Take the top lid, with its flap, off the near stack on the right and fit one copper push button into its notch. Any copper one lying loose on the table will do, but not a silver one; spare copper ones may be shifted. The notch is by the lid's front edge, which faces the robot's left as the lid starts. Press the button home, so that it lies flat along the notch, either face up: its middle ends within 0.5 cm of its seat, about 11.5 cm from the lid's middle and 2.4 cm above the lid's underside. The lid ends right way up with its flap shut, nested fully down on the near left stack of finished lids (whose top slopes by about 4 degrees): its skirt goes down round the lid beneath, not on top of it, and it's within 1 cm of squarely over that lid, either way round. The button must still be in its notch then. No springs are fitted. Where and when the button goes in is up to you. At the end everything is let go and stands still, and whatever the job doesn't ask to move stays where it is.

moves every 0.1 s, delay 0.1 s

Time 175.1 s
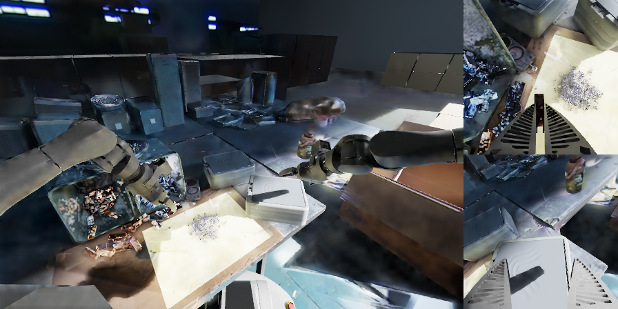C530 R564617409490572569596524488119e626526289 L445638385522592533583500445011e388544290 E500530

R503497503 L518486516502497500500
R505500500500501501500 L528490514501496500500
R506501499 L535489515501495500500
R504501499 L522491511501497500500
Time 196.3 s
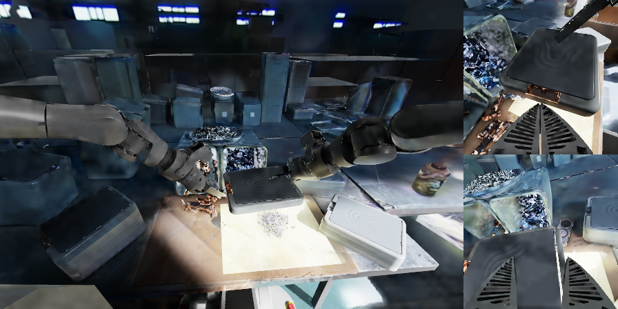C530 R543602390472572563596524515093e628511284 L493613377555577533550502413000e392503299 E500530

R494502494 L505496500 B497511520
R494502494 L505496500 B497512520
R494502494 L505496500 B497512520
R494502494 L505496500 B496512520
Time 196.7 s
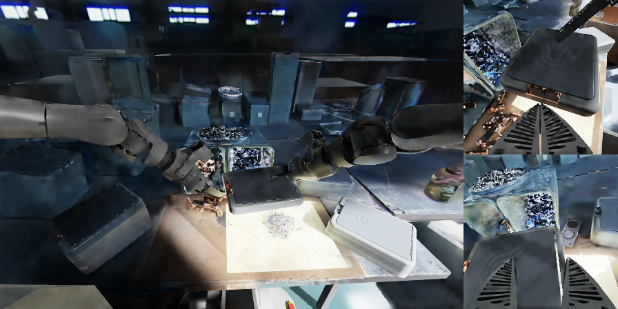C530 R543602390472572563596524515093e628511284 L493613377555577533550502413000e392503299 E500530

R494502494 L505496500 B496512520
R494502494 L505496500 B496512520
R494502494 L505496500 B496512520
R494502494 L505496500 B496512520
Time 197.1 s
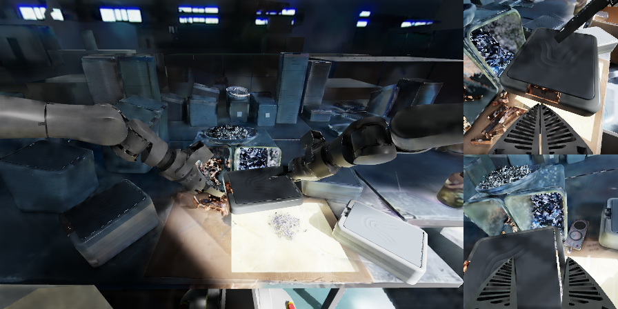C530 R543602390472572563596524515093e628511284 L493613377555577533550502413000e392503299 E500530

R494502494 L505496500 B496512520
R494502494 L505496500 B497512520
R494502494 L505496500 B497512520
R494502494 L505496500 B497511520
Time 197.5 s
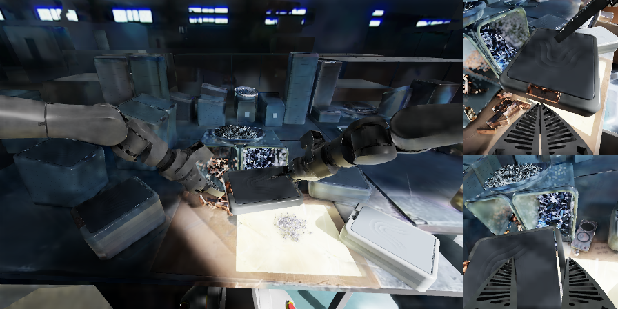C530 R543602390472572563596524515093e628511284 L493613377555577533550502413000e392503299 E500530

R494502494 L505496500 B496511520
R494502494 L505496500 B496511520
R494502494 L505496500 B496512520
R494502494 L505496500 B496512520
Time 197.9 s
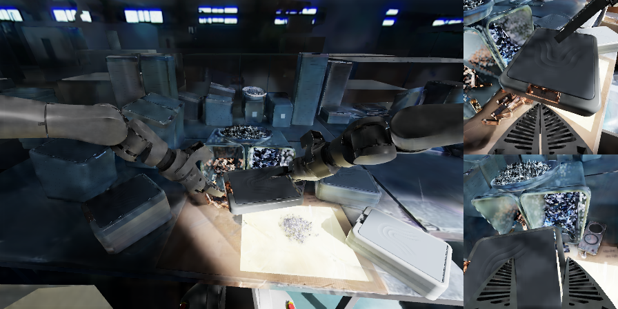C530 R543602390472572563596524515093e628511284 L493613377555577533550502413000e392503299 E500530

R494502494 L505496500 B497512520
R494502494 L505496500 B497512520
R494502494 L505496500 B497512520
R494502494 L505496500 B497512520
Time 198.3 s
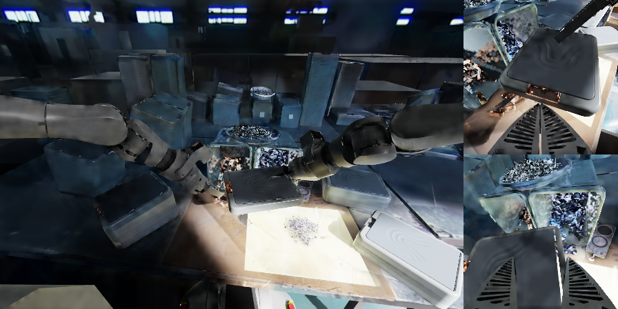C530 R543602390472572563596524515093e628511284 L493613377555577533550502413000e392503299 E500530

R494502494 L505496500 B496512520
R494502494 L505496500 B496512520
R494502494 L505496500 B496512520
R494502494 L505496500 B497512520
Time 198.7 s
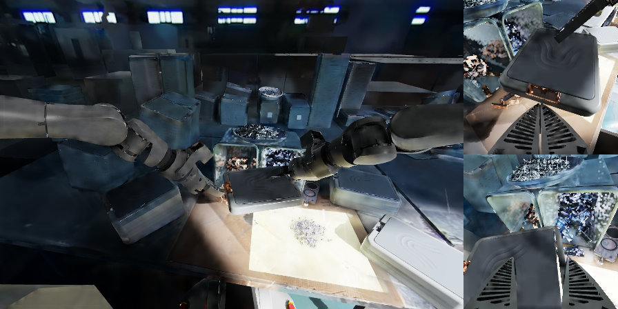C530 R543602390472572563596524515093e628511284 L493613377555577533550502413000e392503299 E500530

R494502494 L505496500 B497512520
R494502494 L505496500 B497512520
R494502494 L505496500 B497512520
R494502494 L505496500 B497512520
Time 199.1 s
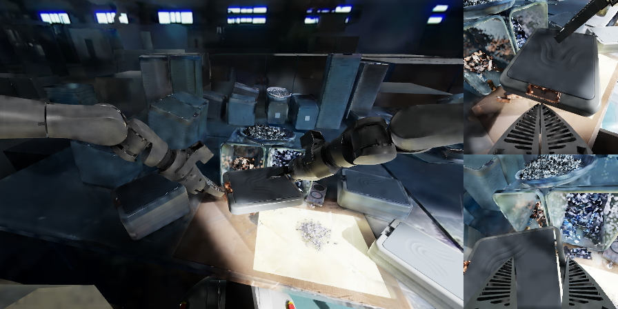C530 R543602390472572563596524515093e628511284 L493613377555577533550502413000e392503299 E500530

R494502494 L505496500 B497512520
R494502494 L505496500 B497512520
R494502494 L505496500 B496512520
R494502494 L505496500 B496512520
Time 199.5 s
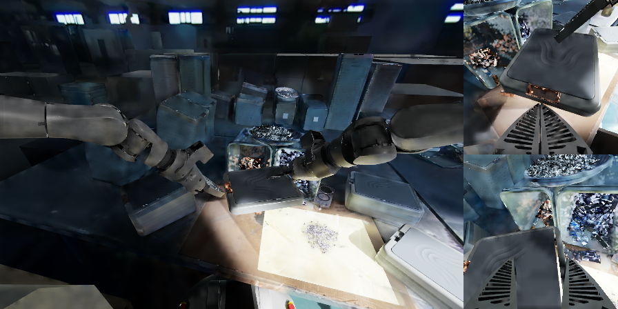C530 R543602390472572563596524515093e628511284 L493613377555577533550502413000e392503299 E500530

R494502494 L505496500 B496512520
R494502494 L505496500 B497512520
R494502494 L505496500 B497512520
R494502494 L505496500 B497512520
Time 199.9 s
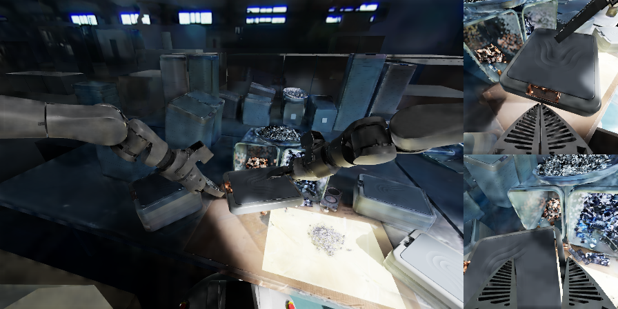C530 R543602390472572563596524515093e628511284 L493613377555577533550502413000e392503299 E500530

R494502494 L505496500 B497512520
R494502494 L505496500 B497512520
R494502494 L505496500 B497512520
R494502494 L505496500 B497512520
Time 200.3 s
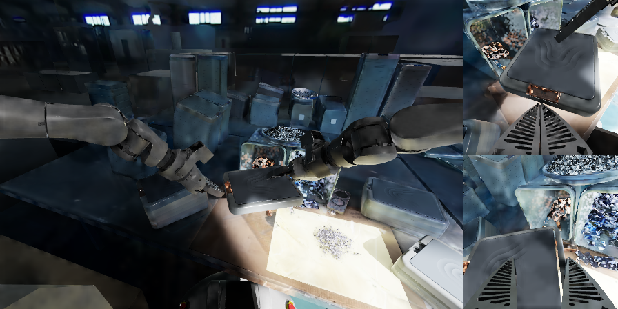C530 R543602390472572563596524515093e628511284 L493613377555577533550502413000e392503299 E500530

R494502494 L505496500 B497512520
R494502494 L505496500 B497512520
R494502494 L505496500 B497512520
R494502494 L505496500 B498510514
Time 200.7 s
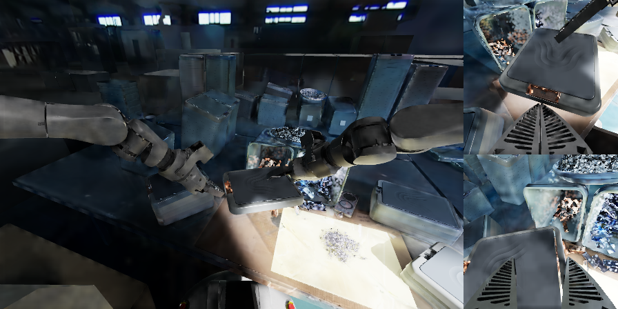C530 R543602390472572563596524515093e628511284 L493613377555577533550502413000e392503300 E500530

R494502494 L505496500 B498507508
R494502494 L505496500 B499505504
R494502494 L505496500
R494502494 L505496500
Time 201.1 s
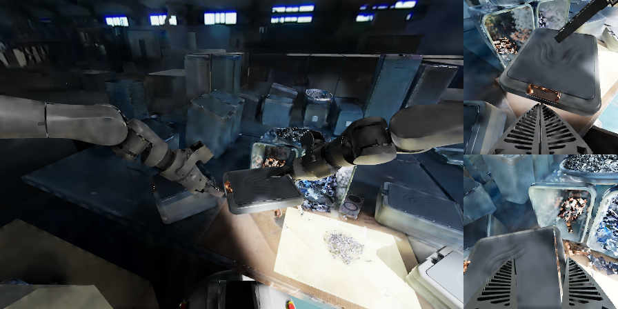C530 R543602390472572563596524515093e628511285 L493613377555577533550502413000e392503299 E500530

R494502494 L505496500
R494502494 L505496500
R481502501499497501500 L492496504
R467502507499495501500 L480496507500500499500
R465502509498494500500 L477496509500499498500
R465504508498494500500 L477495510
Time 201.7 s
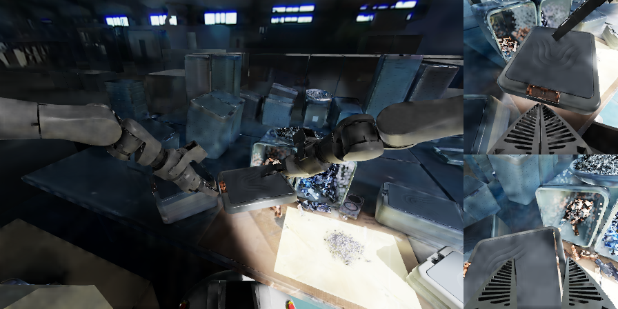C530 R537602394470572562595524518093e625509291 L487614379555577532549501413000e390503297 E500530

R463503509499494500500 L476495510501499497500
R466504508499495500500 L478496510501499497500
R465504509498494500500 L477496510
R463503510498494500500 L476496510
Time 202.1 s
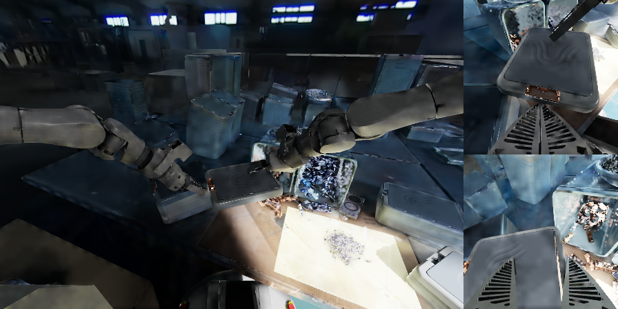C530 R524602400467572560594523525093e617506302 L476614382556576533550501414000e387504293 E500530

R465503507498494500500 L478496509501499498500
R466504507498494500500 L477496509
R464504508498494499500 L476496510
R465504507499494499500 L477497510501499498500
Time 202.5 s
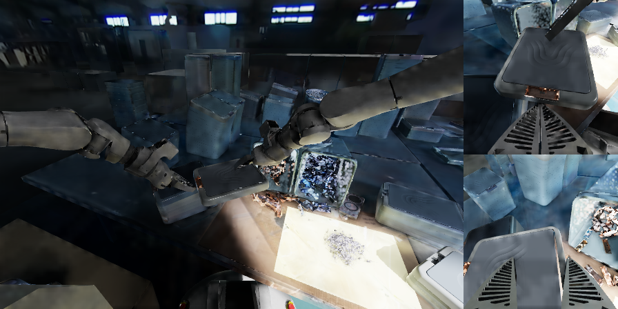C530 R512601407464573558593522531093e607505312 L465614385556575534551500414000e385506290 E500530

R465504507499494500500 L477498509
R463504508498494500500 L476498508
R465503507498495500500 L477498508501500498500
R465503506498494500500 L477499509
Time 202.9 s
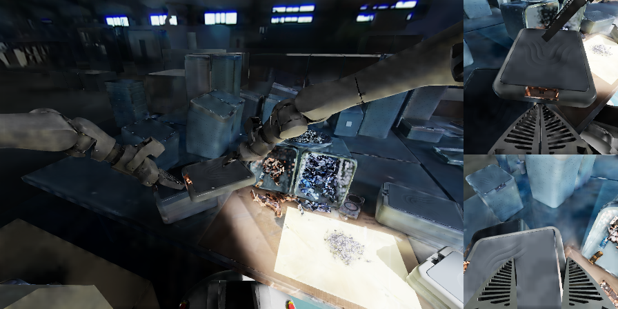C530 R500601413461573556591520537093e596506319 L454614389557575535552500415000e384506288 E500530

R463503507498494500500 L476500509500499498500
R464503507498495499500 L477499509
R464505507498495499500 L477500509501500498500
R464505508499494500500 L477500510
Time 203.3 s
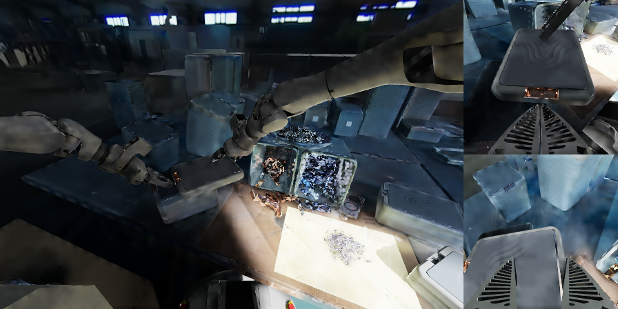C530 R487601419458574553588519543093e585508325 L443615392558574535553499415000e384508289 E500530

R467505506498495500500 L479500509
R478504501498496500500 L489498507
R481504500499497500500 L492499506501499499500
R481504501499497500500 L491498506
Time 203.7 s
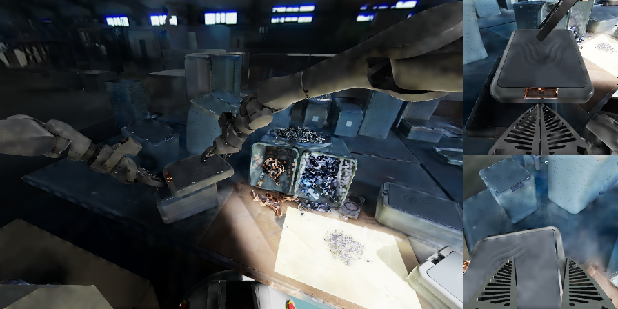C530 R478602423456574551586519547093e574511328 L435616394558573536553499415000e385509291 E500530

R481503500499497500500 L492498506
R484503499499497500500 L494497506
R486503498 L496497505
R488503498 L498497504
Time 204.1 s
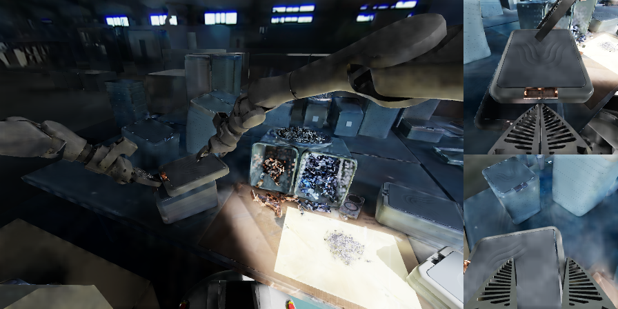C530 R472603426455574550585518549093e568514329 L431616396558573536554499416000e386510292 E500530

R489502497499498500500 L499497504
R489502497 L499497504e504497506
R490502497 L499497504e504497506
R491502497499498500500 L498492507
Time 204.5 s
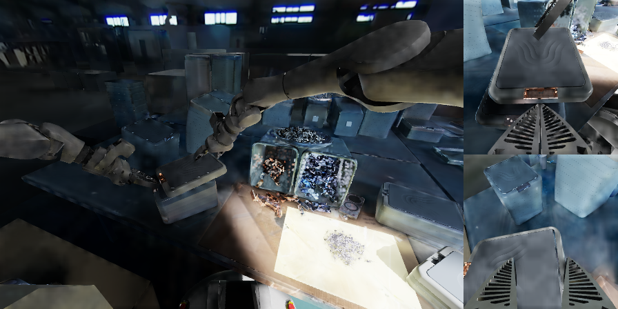C530 R470603427455575549585518550093e564515329 L429618396558573536554499416000e387510294 E500530

R492502497 L501494505
R494502495 L503496503
R496503494 L504496502
R496502493 L504496502
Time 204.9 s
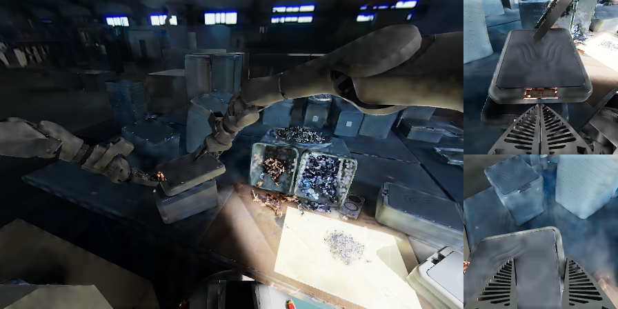C530 R468603428455575549584517551093e562517329 L428617397558573537554500416000e387510295 E500530

R496502493 L504496502
R496502494 L504496502
R495502494 L504496502
R495502494 L504496502
R496502494 L504496502
R496502494 L504496502
R496502494 L504496502
R496502494 L504496502
R496502494 L504496502
R496502494 L504496502
R484507495498501501500 L490501506501502499500
R474512496498502502500 L479506509501503499500
R477512494 L483507508
R481512494499501501500 L488507506501502500500
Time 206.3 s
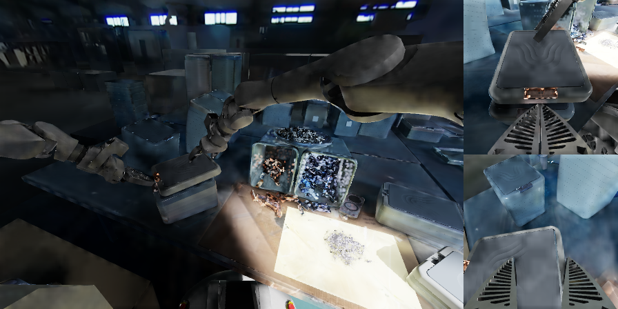C530 R464605428455574550585518550093e557520329 L422619398559573536552500415000e390512299 E500530

R481511495499502501500 L488505507501503500500
R481510496 L488507506
R485507496499501501500 L494505505500502499500
R490509494 L499506503
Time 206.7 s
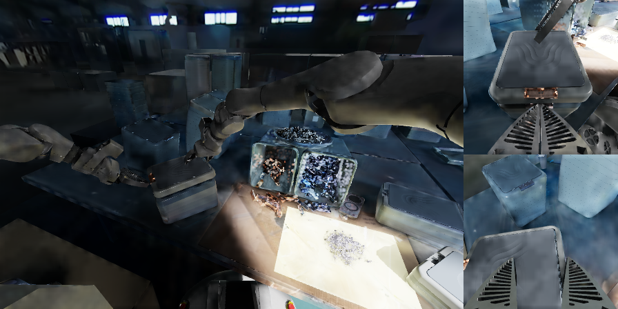C530 R458609429456574551586518548093e552524328 L416621400559573534550500413000e394517305 E500530

R494510494 L503508503
R496509495 L505506503
R496508496 L506503503
R496508496 L506502503
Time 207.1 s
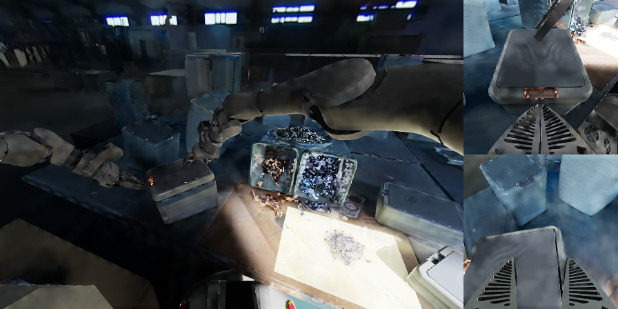C530 R457612428456574551586519547093e550527328 L415625400559573533549500413000e397521308 E500530

R496506495 L505500504
R497507495 L505500504
R497508495 L505501504
R497507495 L505500504
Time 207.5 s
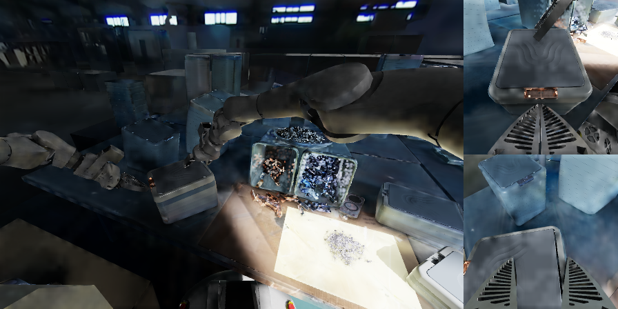C530 R458614429456574551586518547093e550528327 L415627400559573533549500413000e398523309 E500530

R496504495 L505498503
R496503495 L505496503
R496502495 L504496503
R496502495 L504496503
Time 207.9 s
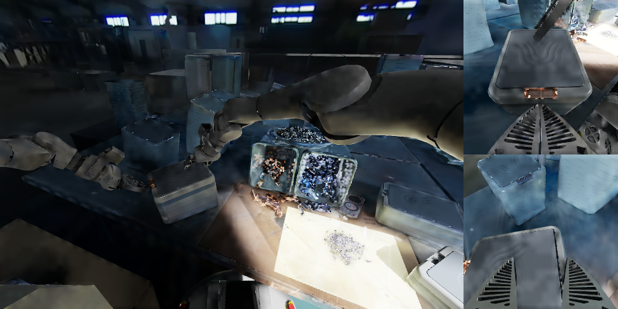C530 R458614429456574551586519547093e550529327 L415628400560573533549500413000e398524309 E500530

R496502495 L504496504
R496503494 L504496503
R496503494 L504496503
R496503494 L504496503
R496503495 L504496504
R496503495 L504496503
R496503494 L504496503
R496503493 L504496503
R496503493 L503496503
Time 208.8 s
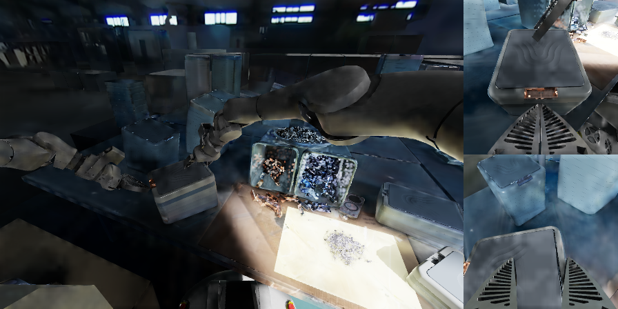C530 R458614429456574552587519547093e550529327 L415628400560573533549500413000e398524309 E500530

R496503493 L503496503
R499503495 L500497501
R502502497 L497497500
R505502498 L495497499
R508502500 L493499497
R507485501 L493485496
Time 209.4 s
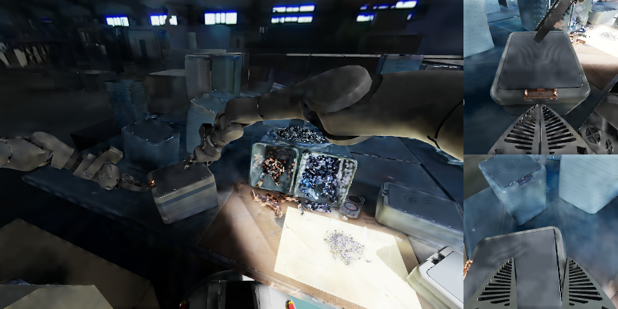C530 R458614429455574550586520547093e551528327 L414627400561572533548500412000e398523308 E500530

R506468501 L493468496
R502456501 L492456499
R501454501 L492452501
R501472501 L495471501
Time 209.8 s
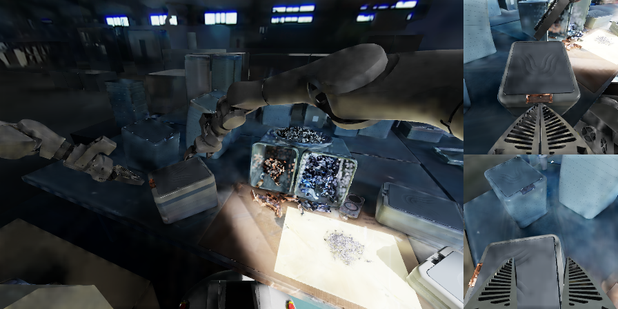C530 R459602429455574550586520548093e553522328 L412615398561572533548500412000e394516304 E500530

R502490500 L497490501
R502499499 L497501498
L497502498
L498502498
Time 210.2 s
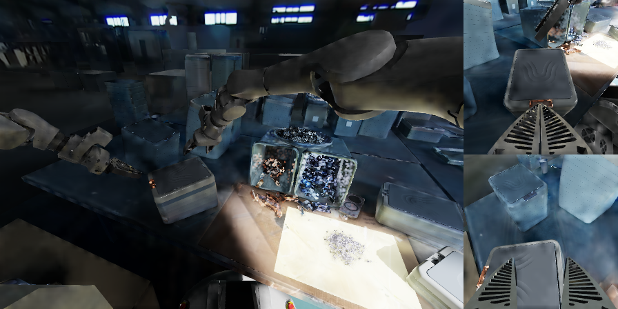C530 R459597429455574550586519548093e553518328 L412609399561572534548500412000e392512302 E500530

L499501499
hold
hold
hold
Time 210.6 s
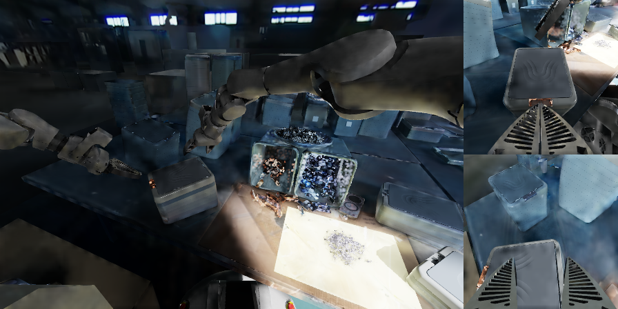C530 R459597429455574550586520548093e553518328 L412609399561572534548500413000e392512302 E500530

hold
hold
hold
hold
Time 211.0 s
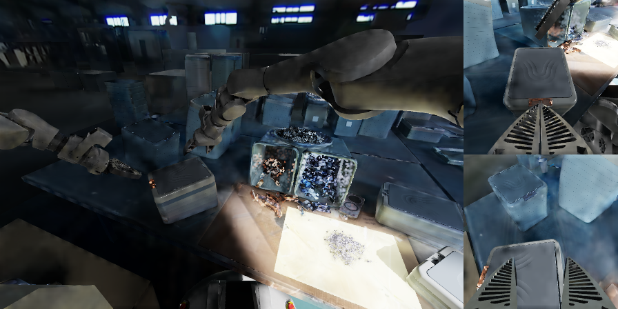C530 R459597429455574550586520547093e553518328 L412610399561572534549500413000e392512302 E500530

hold
hold
hold
hold
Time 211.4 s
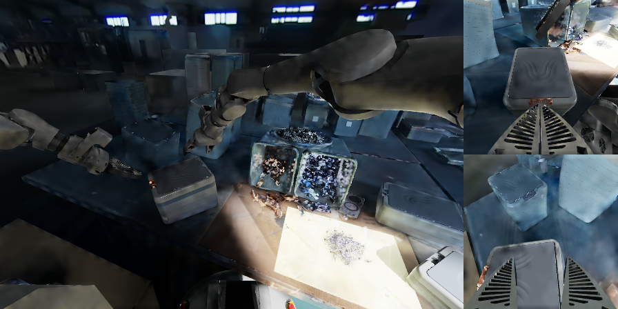C530 R459597429455574550586520547093e553518328 L412609399561572534549500413000e392512302 E500530

hold
hold
